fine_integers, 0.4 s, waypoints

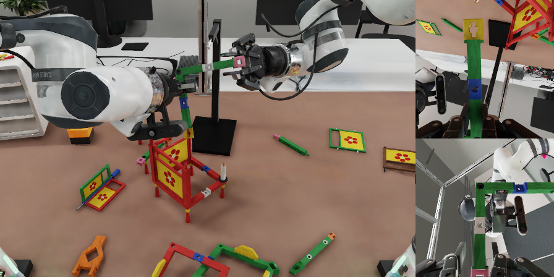R 259 -53 471, -61 76 22, -49 -14 -86, 35. L 245 56 419, 83 -34 -43, 23 93 -29, 16. Camera -502 0 817, 81 -1 -59, 0 -100 1
25920,-5316,47130,-14098,-1320,9805,3455,24485,5574,41888,633,20490,-4521,1593

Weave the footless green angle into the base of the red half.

25280,-4393,47501,-14043,-1310,9795,3406,24505,5515,42036,638,20464,-4496,16
